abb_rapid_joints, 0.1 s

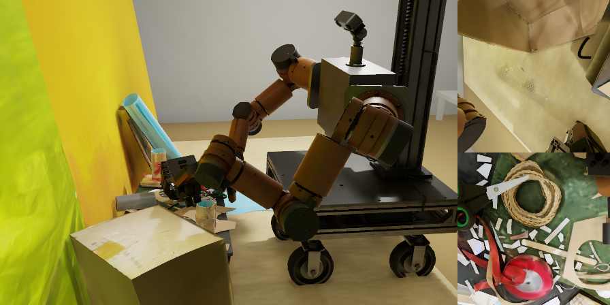R joints 145 -83 -17 43 -30 -63 -61, 596 -168 18, 6 -9 -99, -92 38 -9, 10, tips -96 -82 140, -78 -89 138, -55 -104 134, -38 -90 41, -19 -109 35. L joints -116 -79 -112 97 -50 -93 -139, 447 224 184, -51 31 -80, 76 -27 -59, 151, tips -95 46 167, -181 205 114, -158 229 110, -37 91 42, -19 109 34. Camera 561 1713 911, -10 -93 -34, -99 10 0
T_ROB_R: MoveAbsJ [144.9,-83.2,-17.5,43.5,-30.3,-63.1,-61.2], vmax, fine, tool0;
T_ROB_R: g_MoveTo 10.4;
T_ROB_R: Set_thumb [-96.2,-82.3,140.1];
T_ROB_R: Set_index [-78.4,-89.2,137.6];
T_ROB_R: Set_middle [-54.7,-104.5,134.2];
T_ROB_R: Set_ring [-37.7,-90.4,41.4];
T_ROB_R: Set_little [-18.8,-108.8,35.1];
T_ROB_L: MoveAbsJ [-115.6,-79.1,-112.2,97.5,-50.4,-93.4,-139.4], vmax, fine, tool0;
T_ROB_L: g_MoveTo 150.8;
T_ROB_L: Set_thumb [-94.9,46.2,166.8];
T_ROB_L: Set_index [-181.3,205.2,114.4];
T_ROB_L: Set_middle [-157.7,228.7,109.5];
T_ROB_L: Set_ring [-37.1,90.6,42.1];
T_ROB_L: Set_little [-19.0,109.4,33.7];

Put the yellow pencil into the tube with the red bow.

T_ROB_R: MoveAbsJ [146.0,-84.7,-16.8,41.4,-27.4,-60.7,-61.8], vmax, fine, tool0;
T_ROB_R: g_MoveTo 9.6;
T_ROB_R: Set_thumb [-96.3,-81.9,140.5];
T_ROB_R: Set_index [-78.2,-88.9,137.4];
T_ROB_R: Set_middle [-54.8,-104.5,133.8];
T_ROB_R: Set_ring [-37.6,-90.6,42.0];
T_ROB_R: Set_little [-18.8,-109.0,35.3];
T_ROB_L: g_MoveTo 150.0;
T_ROB_L: Set_thumb [-94.4,46.6,166.6];
T_ROB_L: Set_index [-181.2,205.0,114.5];
T_ROB_L: Set_middle [-157.9,228.6,108.8];
T_ROB_L: Set_ring [-37.1,90.6,42.0];
T_ROB_L: Set_little [-18.9,109.5,34.1];
